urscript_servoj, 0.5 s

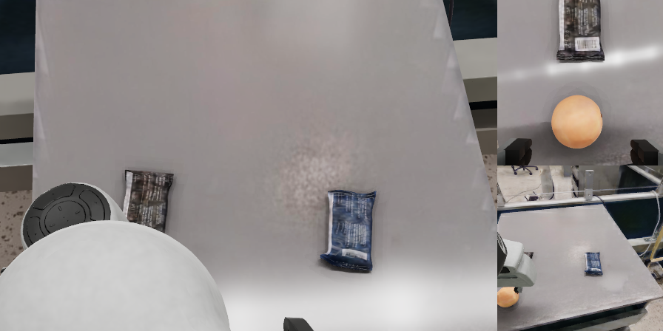R joints 13 10 14 -157 -9 167 80, 339 189 84, 0 0 -100, 1 -100 0, 76. Camera 156 31 908, 41 4 -91, 9 -100 0
servoj([0.2268, 0.1665, 0.2444, -2.7482, -0.1549, 2.9100, 1.3960])
rq_move(7)

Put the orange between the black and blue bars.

servoj([0.3573, 0.3583, 0.0941, -2.6788, -0.2593, 3.0304, 1.4807])
rq_move(1)
